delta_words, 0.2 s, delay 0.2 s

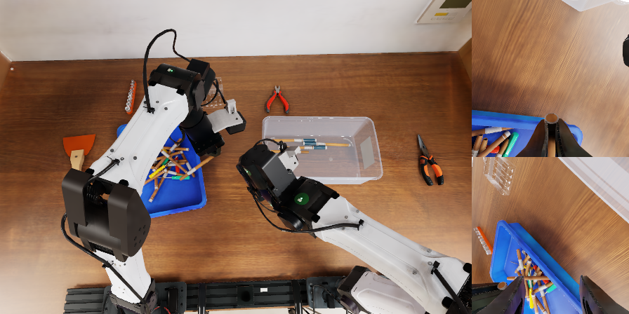R 33 640 233, -32 73 60, 46 68 -57, 39. L -46 640 266, 30 94 -15, 43 -27 -86, 7. Camera 794, 1 93 37, 100 -1 0

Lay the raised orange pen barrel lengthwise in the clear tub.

R left 37 up 15 near 32 tipaway 13 ccw 12 tipright 3 open 5 L right 33 up 12 near 4 tipnear 6 ccw 10 tipright 1 close 7
